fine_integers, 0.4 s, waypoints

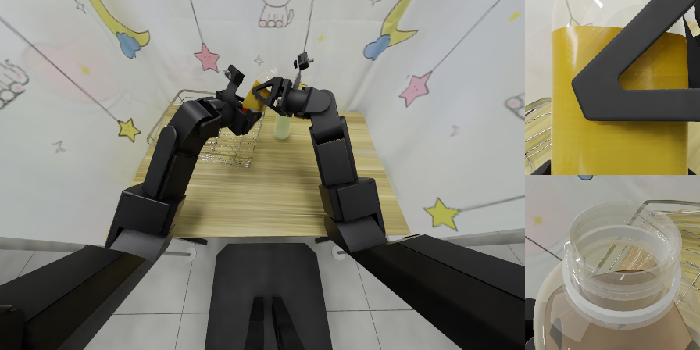R 617 26 260, 50 85 -13, 55 -43 -71, 57. L 595 54 232, 68 -64 -34, -71 -69 -14, 59. Base. Camera 217 26 508, 50 0 -87, -1 -100 0
61741,2575,26042,-17879,-2145,-9557,5723,59525,5406,23152,20942,-10195,15555,5884,0,0,0

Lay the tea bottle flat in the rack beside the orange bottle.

61723,2688,26145,-17729,-2195,-9589,5159,59501,5461,23081,20957,-10197,15559,5151,-1,9,-4
